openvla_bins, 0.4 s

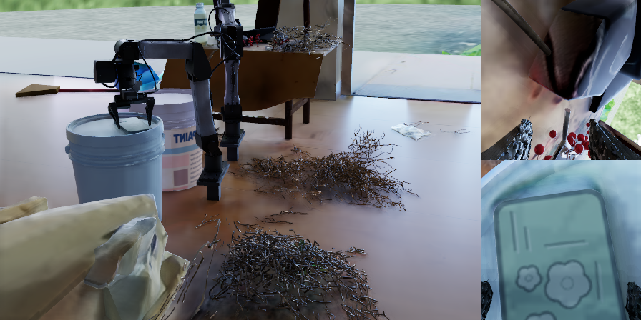R -332 -114 1878, 19 96 -21, -94 12 -31, 94. L -10 -568 2804, 33 31 89, 5 -95 31, 41. Camera 820, -1 -95 -32

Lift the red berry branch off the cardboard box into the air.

128 128 128 127 128 127 111 128 128 128 127 128 128 76
